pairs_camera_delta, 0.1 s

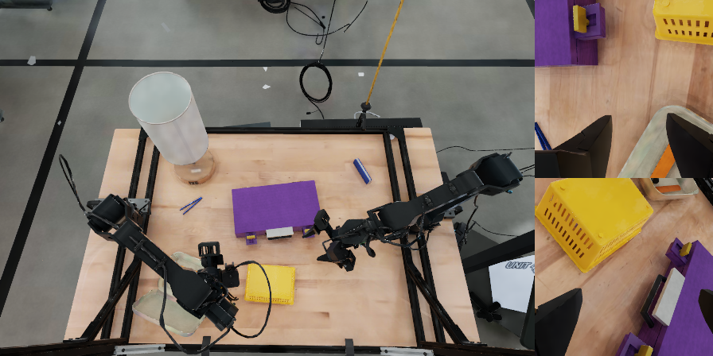R 132 197 925, -75 37 55, -55 -81 -19, 77. L -135 256 921, 17 -4 98, 9 100 3, 35. Camera 1055, -1 -41 -91

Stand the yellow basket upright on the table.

R: position x=-17 y=+17 z=+7 rotation rx=+5.9 ry=+2.7 rz=-7.4 grip=+1 | L: position x=-1 y=-1 z=-1 rotation rx=-3.1 ry=-0.1 rz=-24.0 grip=-1
